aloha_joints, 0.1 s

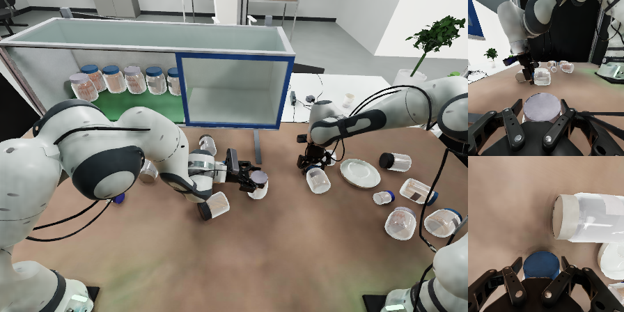R joints -8 41 29 -103 -25 123 26, 555 -356 29, -22 -11 -97, 14 -99 8, 88. L joints -59 44 16 -106 -134 121 149, 457 -97 99, 10 -96 -26, -99 -10 0, 87. Camera -144 34 822, 71 -1 -71, 2 -100 3
[-1.037, 0.775, 0.282, -1.847, -2.335, 2.116, 2.605, 1.00, -0.145, 0.711, 0.509, -1.799, -0.437, 2.147, 0.452, 1.00]

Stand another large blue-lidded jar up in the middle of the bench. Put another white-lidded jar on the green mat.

[-1.037, 0.763, 0.281, -1.862, -2.334, 2.112, 2.606, 1.00, -0.150, 0.708, 0.511, -1.801, -0.435, 2.147, 0.450, 1.00]
